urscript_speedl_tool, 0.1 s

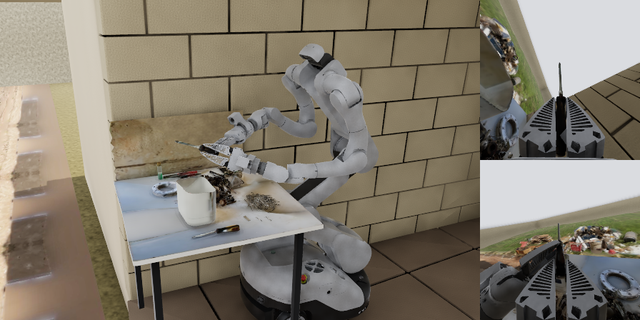R -112 591 1754, -63 22 -74, -72 19 67, 25. L -149 573 1700, -95 -29 13, 32 -90 30, 26. Camera 827, 0 34 94, 100 0 0

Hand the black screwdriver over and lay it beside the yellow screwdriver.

speedl(in_tool([0.000, 0.000, 0.000, 0.00, 0.00, 0.00]), a=5) # right
rq_move(155) # right
speedl(in_tool([0.004, -0.010, -0.002, 0.00, 0.00, 0.00]), a=5) # left
rq_move(255) # left
